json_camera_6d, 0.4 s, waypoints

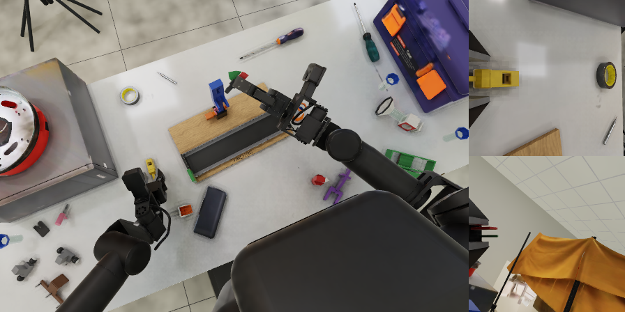R 13 -169 624, -87 -43 -24, -11 -31 94, 18. L -267 63 866, -22 -53 82, 95 -30 6, 37. Camera 893, 0 -19 -98
{"right": {"position": [0.013, -0.169, 0.624], "rotation": [0.478, -0.848, -0.229, -0.105, -0.315, 0.943], "gripper": 0.018}, "left": {"position": [-0.267, 0.063, 0.866], "rotation": [-0.217, -0.794, -0.568, 0.951, -0.302, 0.059], "gripper": 0.037}}

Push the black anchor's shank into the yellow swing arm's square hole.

{"right": {"position": [0.012, -0.169, 0.624], "rotation": [0.478, -0.848, -0.229, -0.105, -0.315, 0.943], "gripper": 0.000}, "left": {"position": [-0.271, 0.055, 0.876], "rotation": [-0.215, -0.795, -0.568, 0.952, -0.300, 0.060], "gripper": 0.038}}
